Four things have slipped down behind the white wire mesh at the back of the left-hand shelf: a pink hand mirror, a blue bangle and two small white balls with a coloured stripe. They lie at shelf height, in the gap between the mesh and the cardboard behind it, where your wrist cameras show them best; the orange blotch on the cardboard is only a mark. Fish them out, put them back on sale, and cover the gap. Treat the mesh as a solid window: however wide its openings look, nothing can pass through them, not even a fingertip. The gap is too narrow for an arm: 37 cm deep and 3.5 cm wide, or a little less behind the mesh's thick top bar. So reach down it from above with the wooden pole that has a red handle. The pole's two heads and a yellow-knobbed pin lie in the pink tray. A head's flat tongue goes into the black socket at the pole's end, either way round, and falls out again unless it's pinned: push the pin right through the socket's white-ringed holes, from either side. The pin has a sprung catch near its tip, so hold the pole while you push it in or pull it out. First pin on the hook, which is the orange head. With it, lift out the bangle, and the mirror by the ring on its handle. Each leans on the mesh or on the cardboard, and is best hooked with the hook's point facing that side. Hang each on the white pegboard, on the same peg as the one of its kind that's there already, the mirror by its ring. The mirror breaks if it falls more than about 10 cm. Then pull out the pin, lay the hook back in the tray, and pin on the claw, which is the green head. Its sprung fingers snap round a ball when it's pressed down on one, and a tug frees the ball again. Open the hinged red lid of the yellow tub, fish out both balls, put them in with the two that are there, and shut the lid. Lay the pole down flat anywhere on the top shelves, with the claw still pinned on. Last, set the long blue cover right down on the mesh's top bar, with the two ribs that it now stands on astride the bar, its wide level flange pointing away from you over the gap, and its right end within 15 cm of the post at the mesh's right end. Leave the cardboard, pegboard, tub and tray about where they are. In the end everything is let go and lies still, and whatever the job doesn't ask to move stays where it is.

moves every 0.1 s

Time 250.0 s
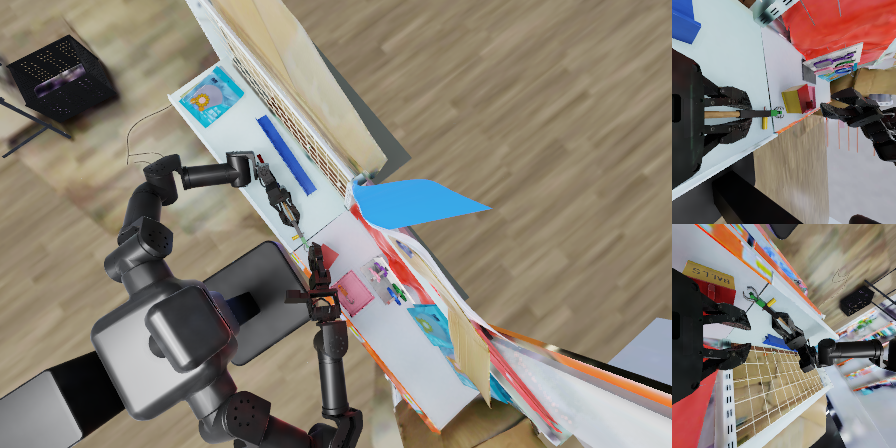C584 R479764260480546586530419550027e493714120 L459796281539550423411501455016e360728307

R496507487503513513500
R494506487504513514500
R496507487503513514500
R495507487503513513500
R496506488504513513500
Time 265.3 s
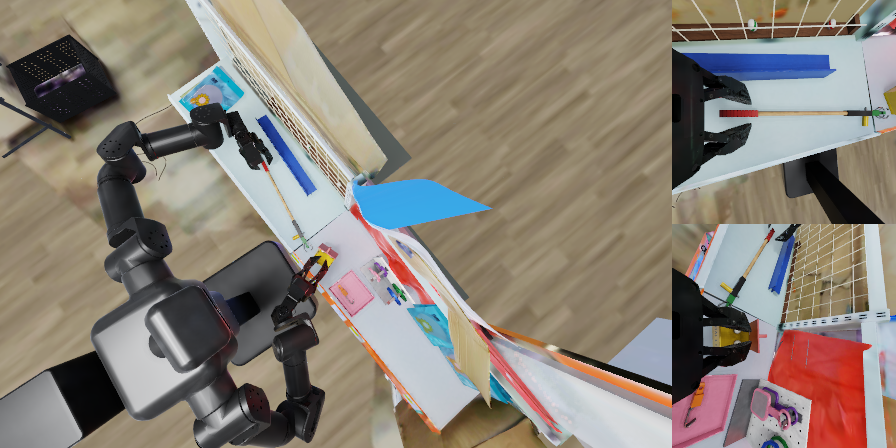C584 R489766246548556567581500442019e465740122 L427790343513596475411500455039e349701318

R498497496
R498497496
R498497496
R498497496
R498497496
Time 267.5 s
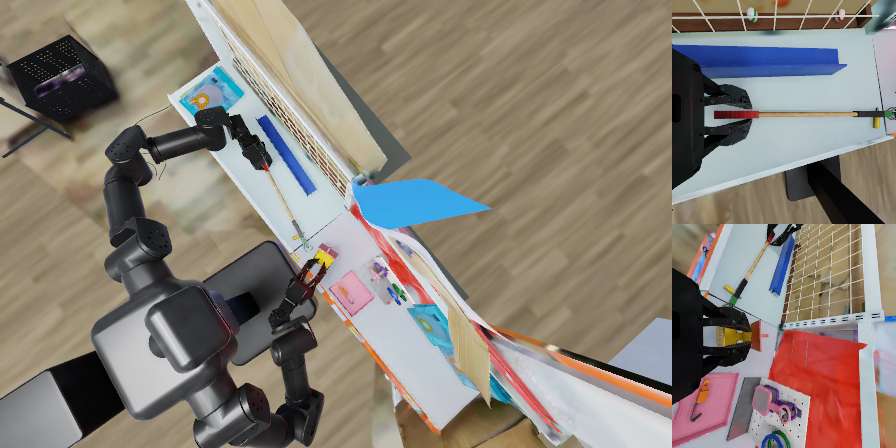C584 R487764244548556567581500442019e465739121 L427797344513596475411500455020e351706317

L499502500500500500479
L499502499500500500485
L499502499500500500485
L499502499500500500485
L499479499
L499455499
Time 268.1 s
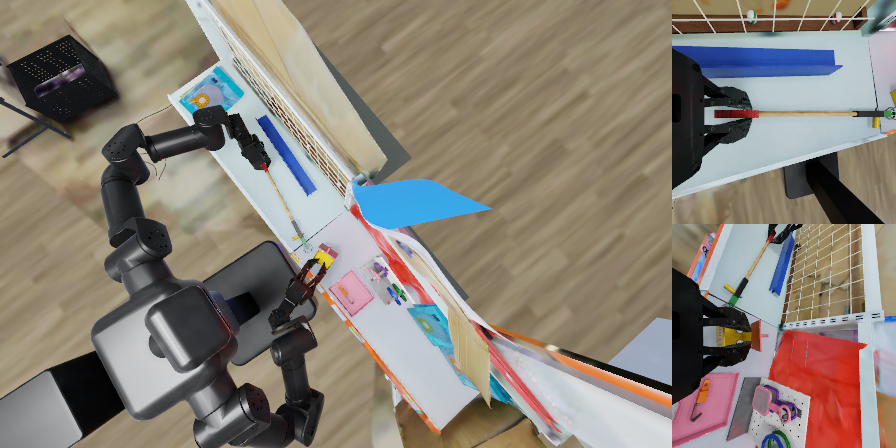C584 R487764244548556567581500442019e465739121 L427791344513596475411500454015e349702317

L505442505507504499490
L509444506513508498490
L512445503514510498490
L511444503514510498490
L512443503515510497490
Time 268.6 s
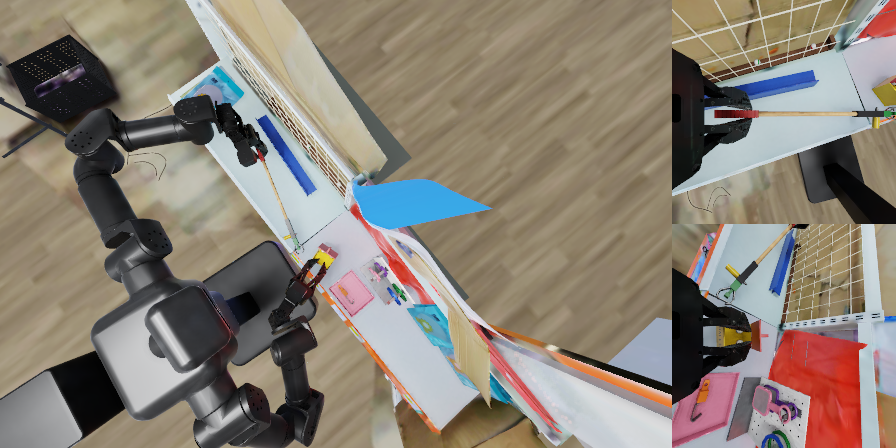C584 R487764244548556567581500442019e465739121 L431763346513599494406510468015e344682319

L513442503515509497490
L513442501515509498490
L513442501515510498490e496461493
L513441500515510497490e496459491
L511444499516510498490
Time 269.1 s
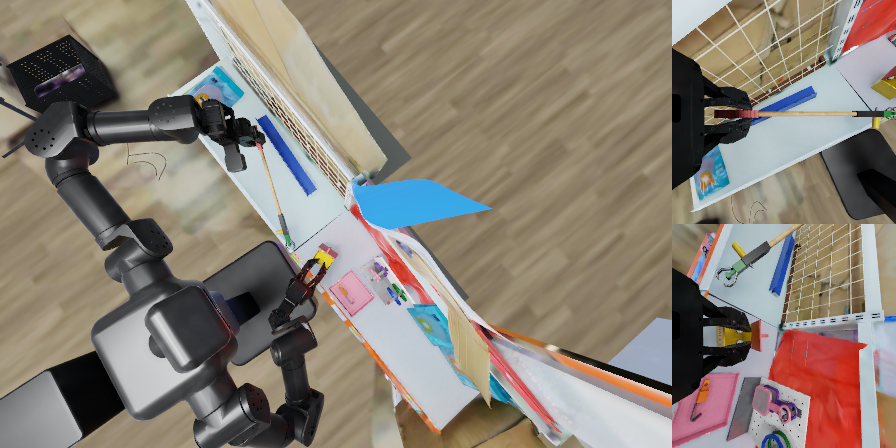C584 R487764244548556567581500442019e465739121 L436737347517597515403519486015e342665316

L511444497515510498490
L511442497515509497490
L512442497515509497490
L511442496515510497490
L511442496515510497490
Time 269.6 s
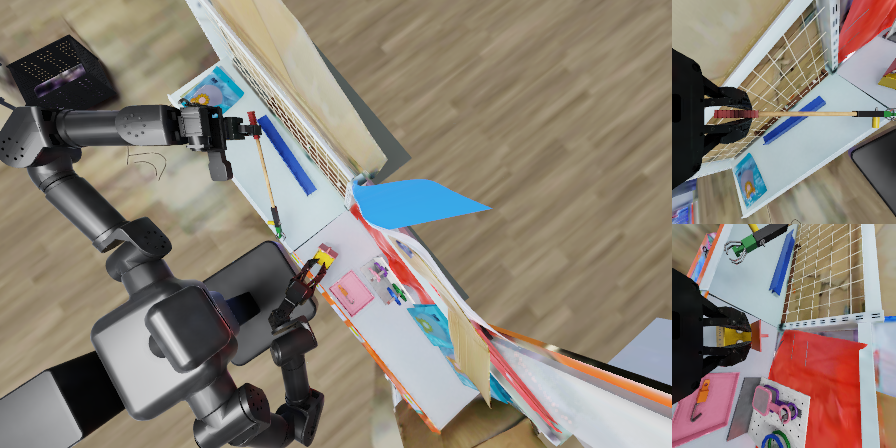C584 R487764244548556567581500442019e465739121 L441707344526589538403524511015e339654311

L510443495516509497490
L510443494516509497490
L509444493515509498490
L508444493515509497490
L508445493515509497490
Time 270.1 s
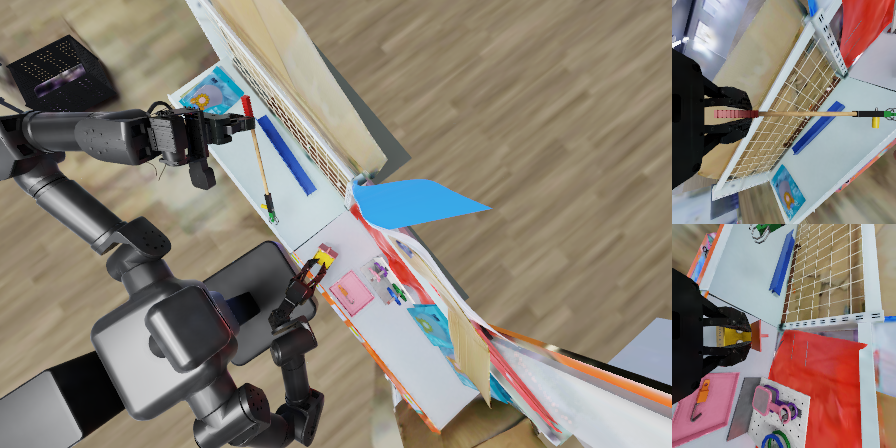C584 R487764244548556567581500442019e465739121 L445680341537575555408521533015e337646305

L508445492515509497490
L507444492515509497490
L506446491515509497490e498493493
L506446491515509497490e498494494
L506448489515510497490
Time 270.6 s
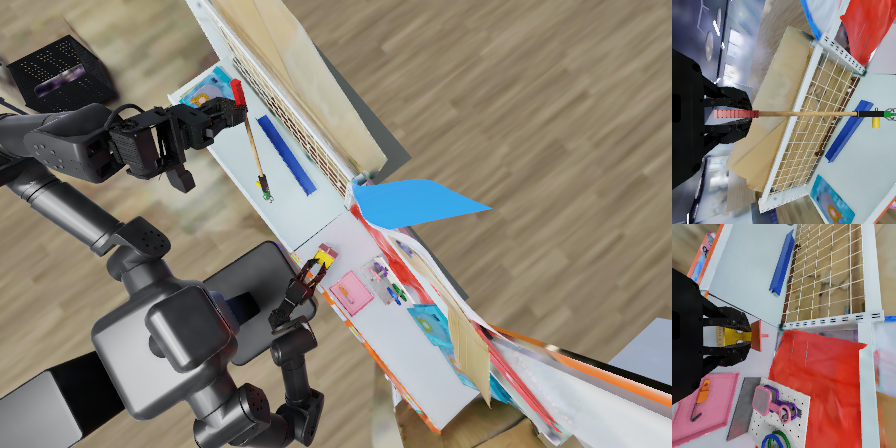C584 R487764244548556567581500442019e465739121 L448656337548559564415515550015e336641301

L506448489515509497490
L504448489515509497490
L503449489515509497490
L503450489515509497490
L503450489515509497490
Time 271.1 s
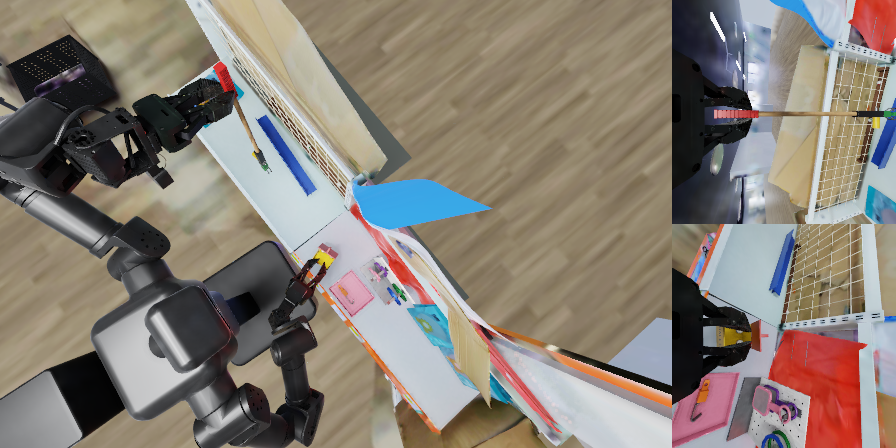C584 R487764244548556567581500442019e465739121 L451631331562539568425502567015e335636296

L502451489515509497490
L501452488514509497490e501498499
L503456491513508497490e503498500
L506460495512508498490
L513470504509506499490
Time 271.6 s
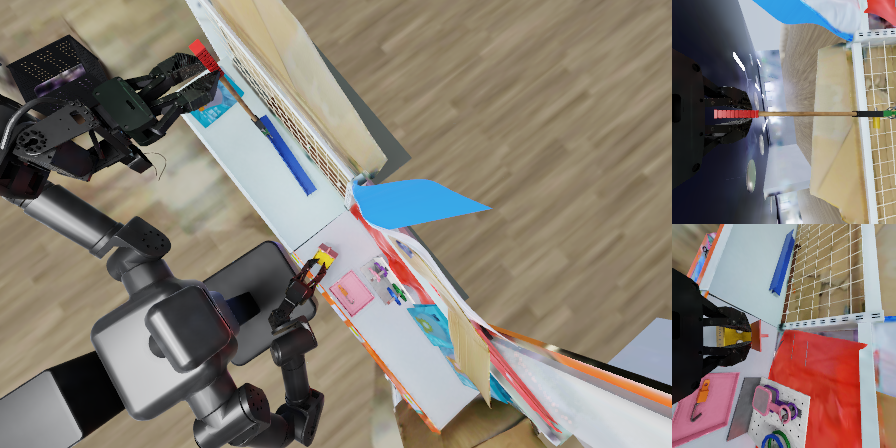C584 R487764244548556567581500442019e465739121 L453607327574518564437485577015e336634294

L519476512506504500490
L518490513502502501490
L513496511
L512498510
L512498510
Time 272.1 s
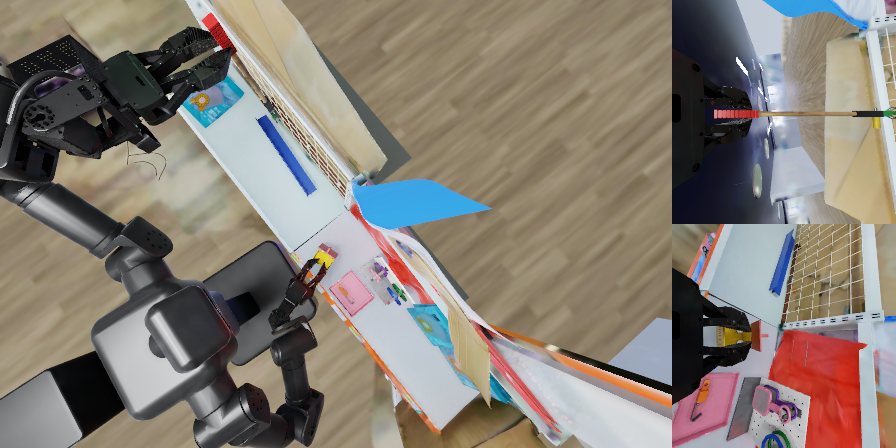C584 R487764244548556567581500442019e465739121 L460603333576516563439483578015e341629294

L512498510500500501490
L511498510
L511498509
L507499506
L506499505500500501490
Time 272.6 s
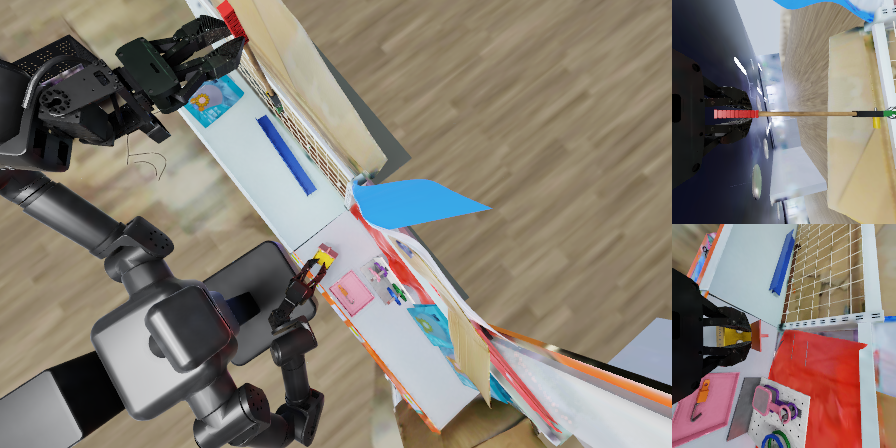C584 R487764244548556567581500442019e465739121 L465602337576517563440482578015e345627294

L507498506
L508499507
L508499506
L507499505499500500490
L506499505
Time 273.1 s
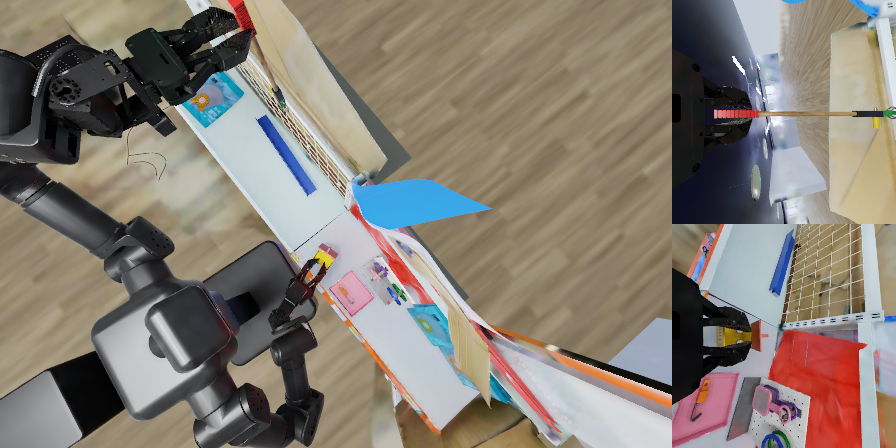C584 R487764244548556567581500442019e465739121 L468602339575518563440482577015e348625294

L506499505
L505499504
L505499504
L504498503500501501490
L504499503
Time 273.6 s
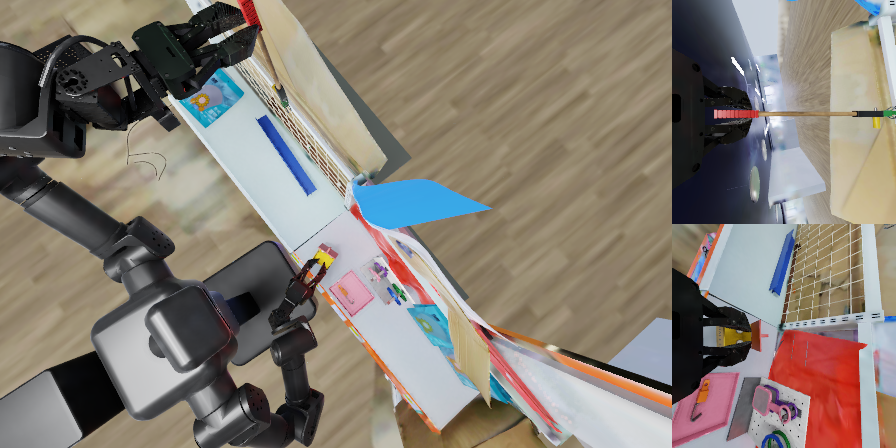C584 R487764244548556567581500442019e465739121 L470602341576519563440481578015e350624294

L504498504
L505499504
L504499503
L504499503
L504498503
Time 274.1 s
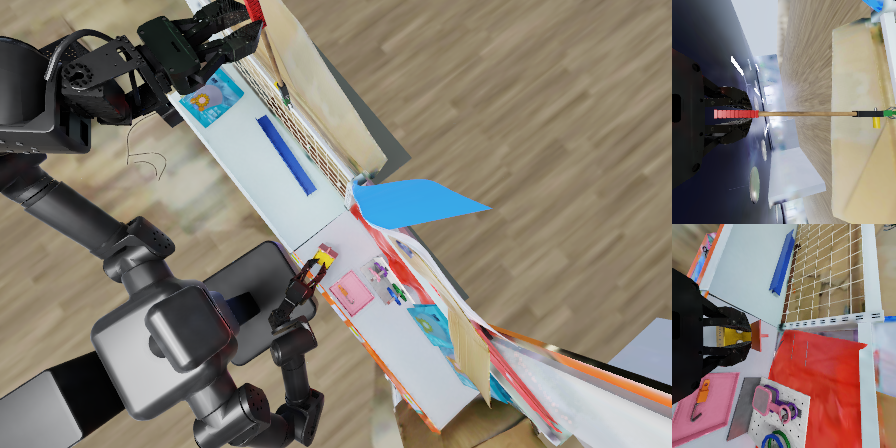C584 R487764244548556567581500442019e465739121 L472602343576520562440481578015e351623294

L505499503499499500490
L505499503
L503499502
L501499501
hold
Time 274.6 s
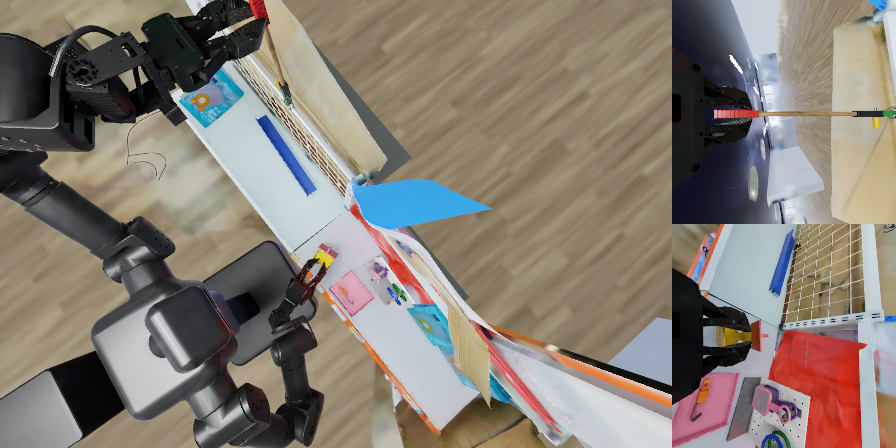C584 R487764244548556567581500442019e465739121 L473602344575520563440482578015e353622293

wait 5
L503500502501501499490
L505500503502501498490
L506505504
L507507504501500499490
L506510507
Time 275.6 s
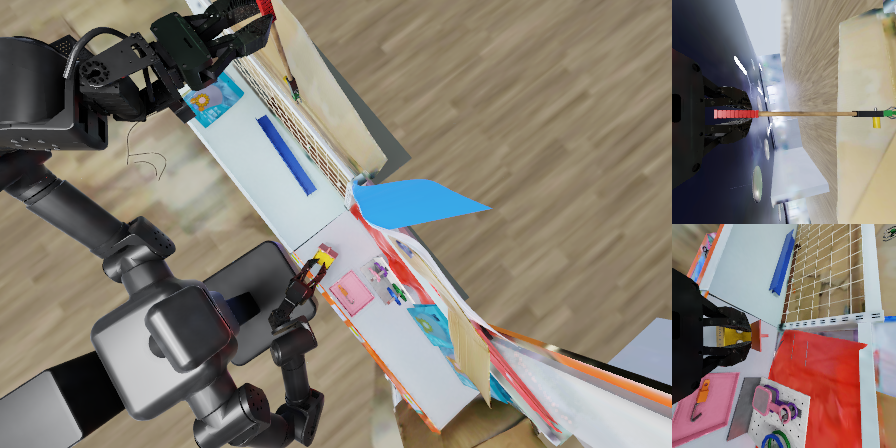C584 R487764244548556567581500442019e465739121 L476602346576516563440482578015e353624295

L505513508499500501490
L505514509497500502490
L505512509
L504513509498499501490
L503514509498499501490
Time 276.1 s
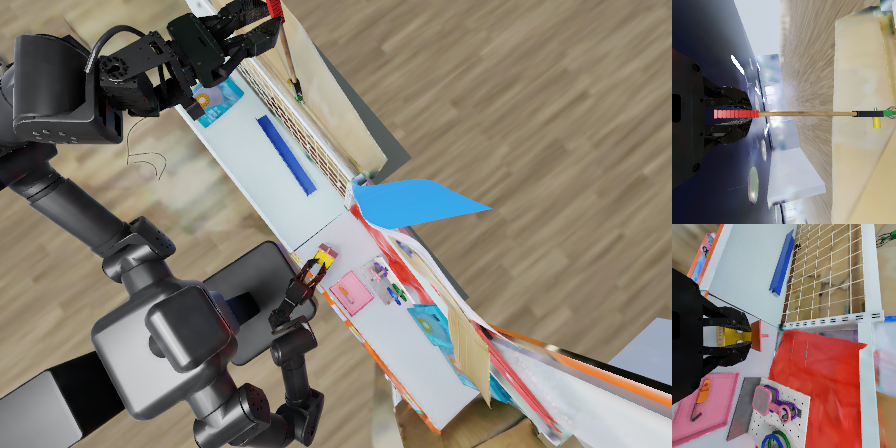C584 R487764244548556567581500442019e465739121 L479608349576519562440483578015e355625297

L503515509497499502490
L504515509497500502490
L504515509497500501490
L503515509498499501490
L503515509498499502490
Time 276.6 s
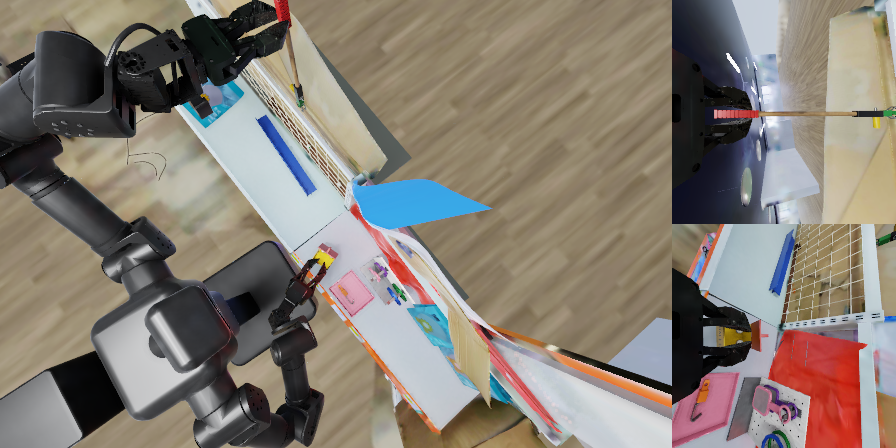C584 R487764244548556567581500442019e465739121 L481614353575523562440485579015e357626299

L503515509497499502490
L503515509497499501490
L503515508498500501490
L502512506
L500512505498500501490
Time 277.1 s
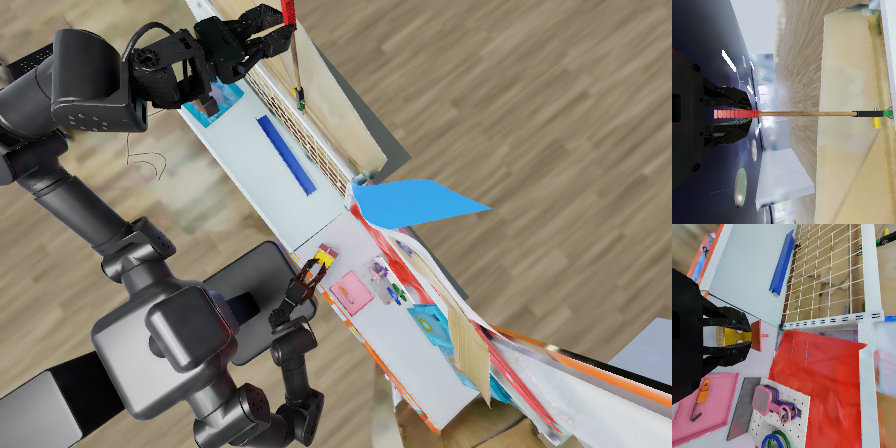C584 R487764244548556567581500442019e465739121 L482620357574526561440486579015e358627301

L498514504
L498517505
L498517505499499500490
L497516504498499500490
L497516504
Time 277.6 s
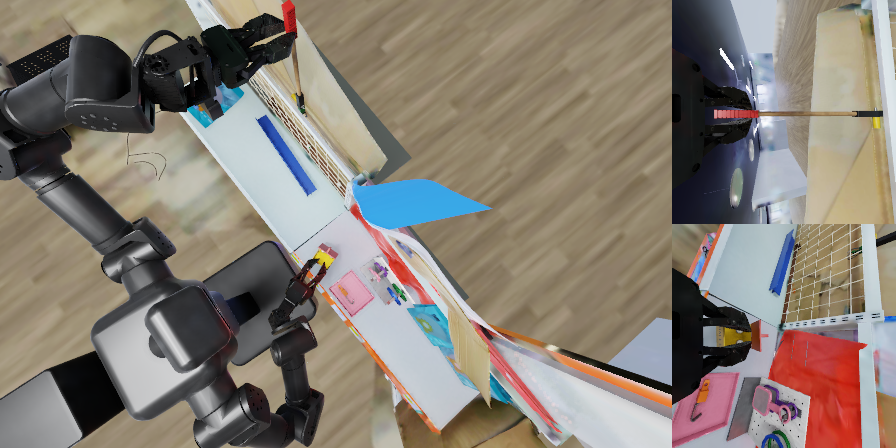C584 R487764244548556567581500442019e465739121 L482627358574528561440488579015e356631304

L497516505498500499490
L498510503
L498510503
L498511503
L497516505
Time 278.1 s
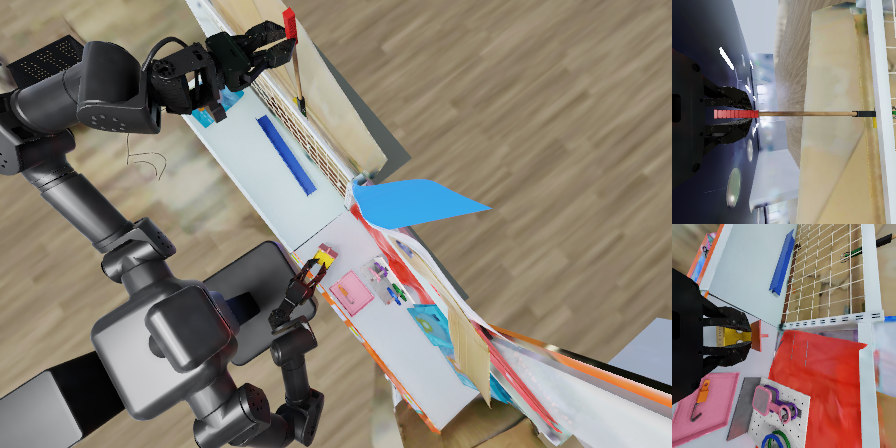C584 R487764244548556567581500442019e465739121 L481633360575528561440490579015e354635306

L497515504498500500490
L497515504
L497515504
L497516504499499500490
L497514504
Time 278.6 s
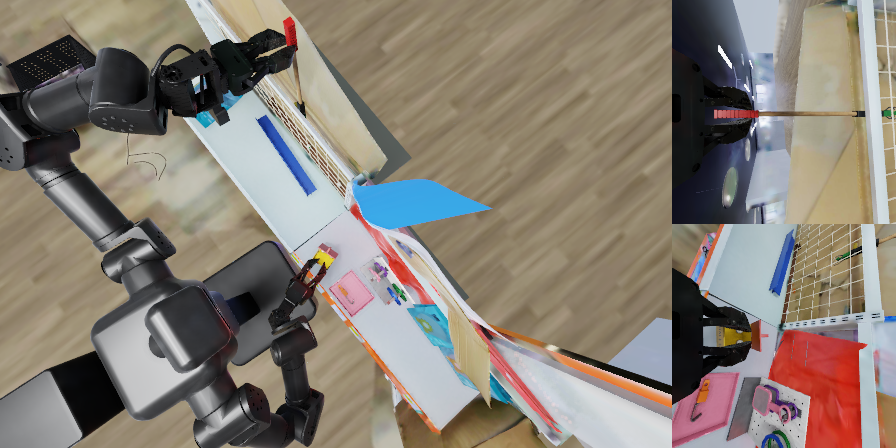C584 R487764244548556567581500442019e465739121 L480640362574529560439492579015e352639309

L497513503499500499490
L497515503
L497515503498500499490
L497515503
L497514504
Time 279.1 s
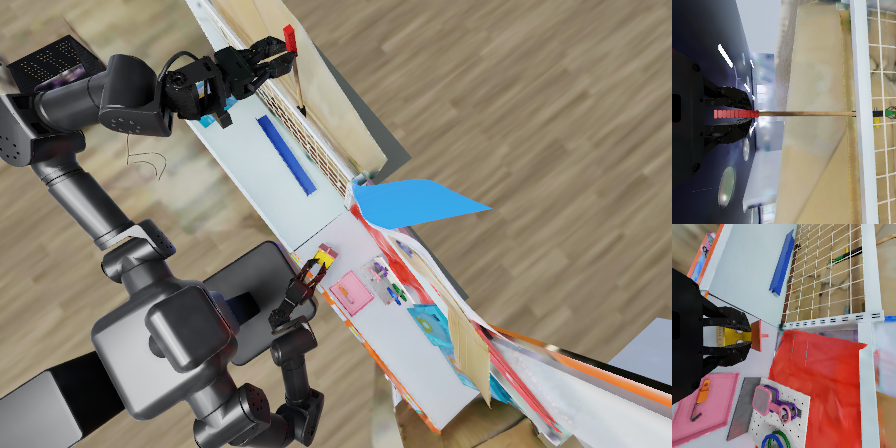C584 R487764244548556567581500442019e465739121 L479647364575529560439494579015e350645312

L497515503499500500490
L497515503
L497514503498500499490
L497514503
L497514503
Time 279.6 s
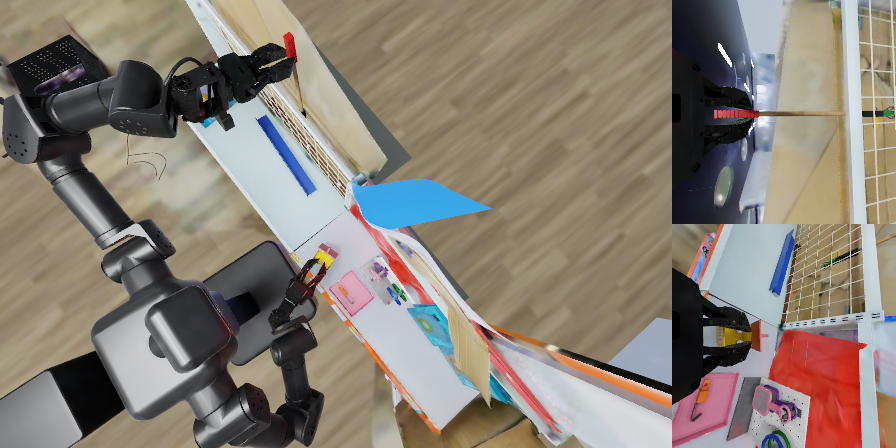C584 R487764244548556567581500442019e465739121 L478654366575529559439496579015e348651314

L497515502
L498515501
L498515501499500499490
L498515502
L497516502
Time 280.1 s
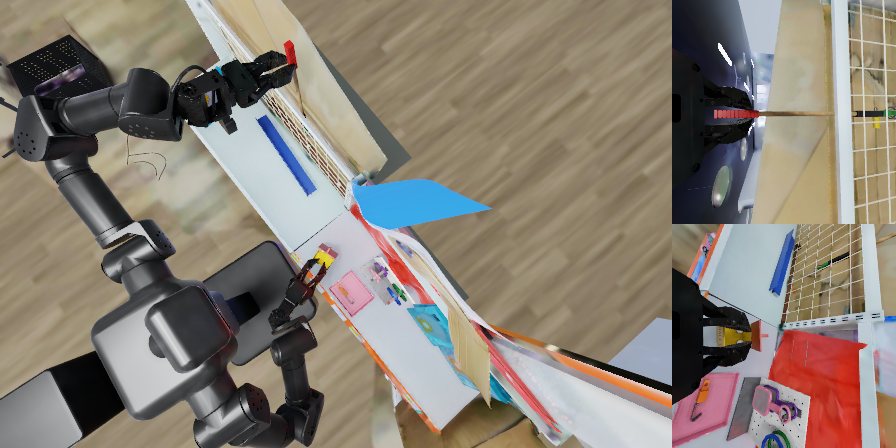C584 R487764244548556567581500442019e465739121 L477661367575529559439497579015e347656316

L497514501499500500490
L498514500
L499514501
L499516500
L499517500
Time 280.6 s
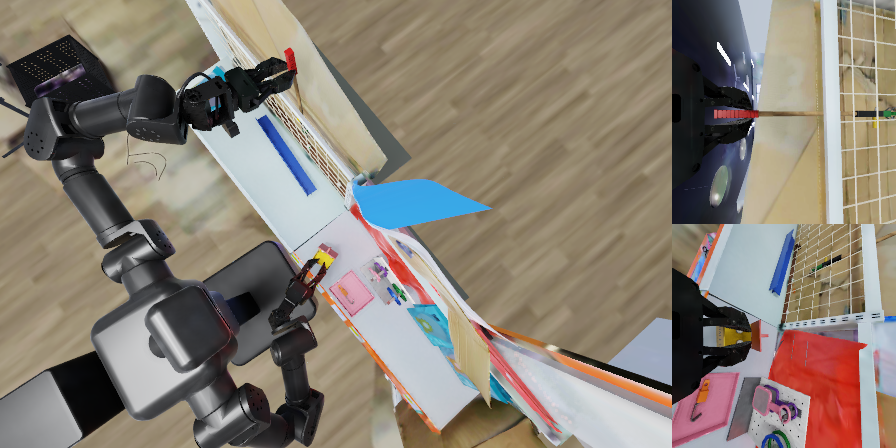C584 R487764244548556567581500442019e465739121 L476668368576529559439497579015e345663317

L499516499
L499515500499500500490
L500514500
L500509500
L500509499
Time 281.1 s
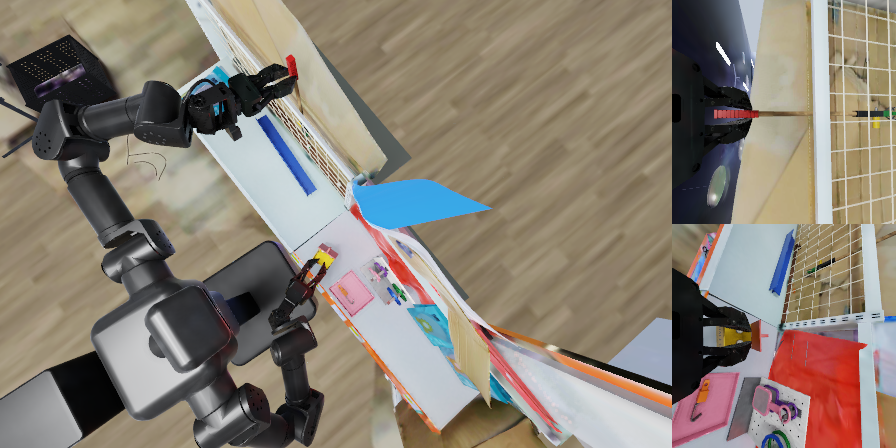C584 R487764244548556567581500442019e465739121 L476674368576529558439498579015e345668318

L500510499
L500512499
L499510499
L499509499
L500508499
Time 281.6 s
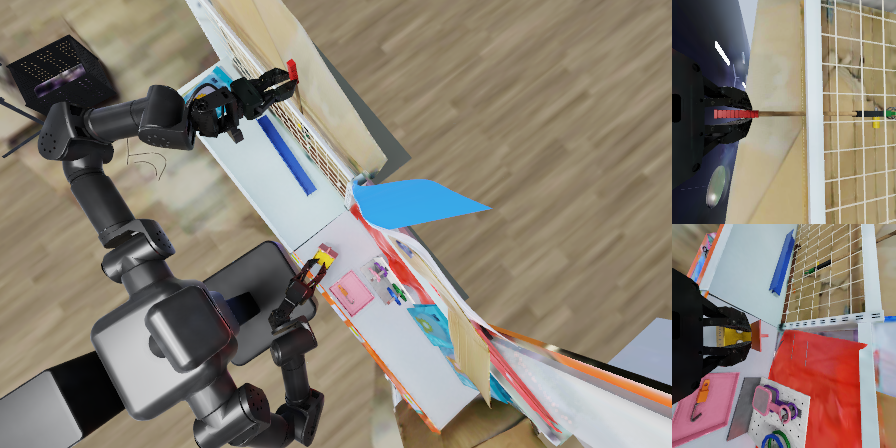C584 R487764244548556567581500442019e465739121 L476678368576530558439498579015e344671318

L500507499
L500507499
L500507499
L500507499
L500507499
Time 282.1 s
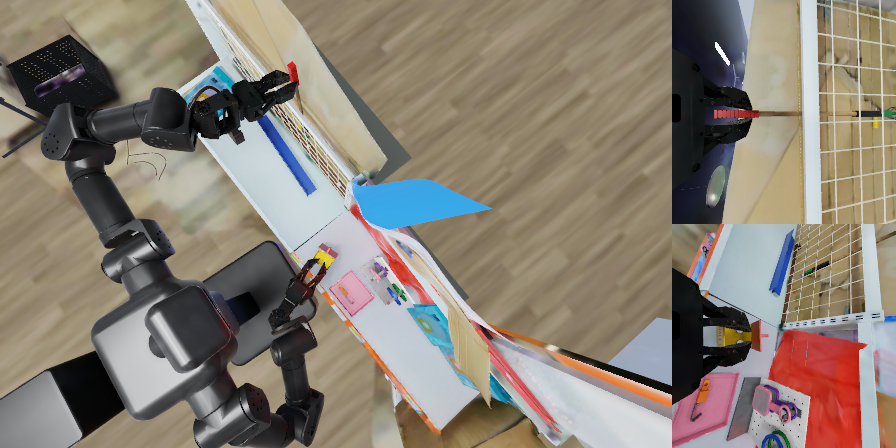C584 R487764244548556567581500442019e465739121 L476680368576529558439498579015e344673319

L500507499
L500507499
L500507500
L500508499
L500508499
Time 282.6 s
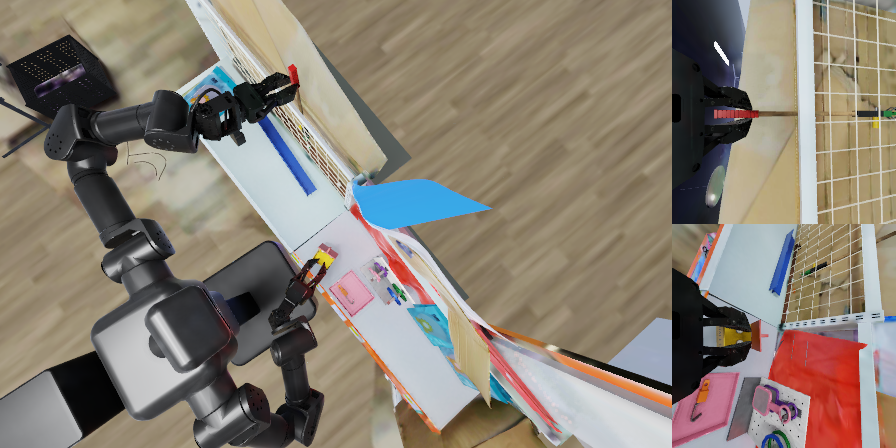C584 R487764244548556567581500442019e465739121 L476682368576529558439498579015e344675319

L500507499
L500505499
L500503499
L500502499
L500502499
L500502499
L500502499
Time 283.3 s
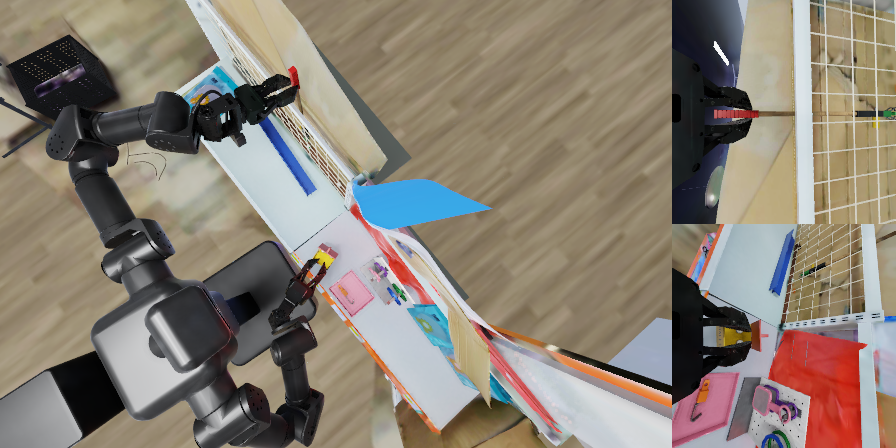C584 R487764244548556567581500442019e465739121 L476683367576530558439498579015e344676319

hold
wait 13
L503504500
L506509500499500501490
L504514499
L501514500
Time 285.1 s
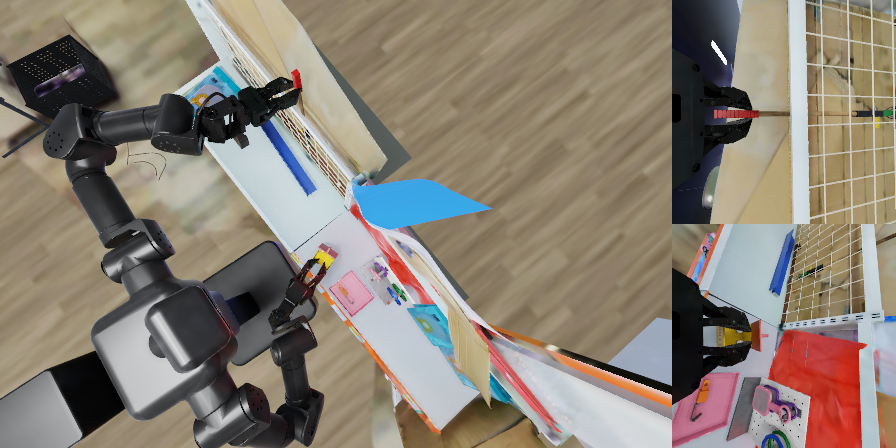C584 R487764244548556567581500442019e465739121 L477686367575531558439498579015e345674319

L500513500
L500511500
L501510500
L501509500
L500509500
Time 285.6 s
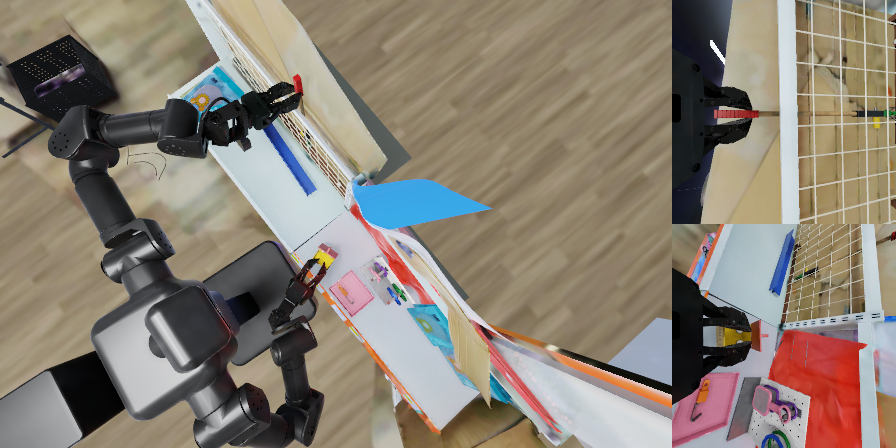C584 R487764244548556567581500442019e465739121 L477692367575531558439498579015e344677319

L500510499
L500511499
L500513499
L500508499
L500503499
